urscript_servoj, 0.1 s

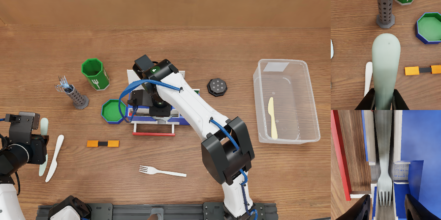R joints 36 120 106 -75 0 -52, 335 -9 109, 0 1 -100, 100 -4 0, 35. L joints 36 52 57 -65 23 35, 212 323 212, 57 -6 -82, -9 -100 0, 17. Camera 53 -32 861, 35 1 -94, -1 -100 -1
servoj([0.6316, 2.0902, 1.8414, -1.3056, -0.0048, -0.9039]) # right
rq_move(159) # right
servoj([0.6340, 0.9149, 0.9974, -1.1361, 0.3927, 0.6181]) # left
rq_move(208) # left

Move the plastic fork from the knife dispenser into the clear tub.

servoj([0.6312, 2.0893, 1.8279, -1.2989, 0.0014, -0.9043]) # right
rq_move(161) # right
rq_move(228) # left
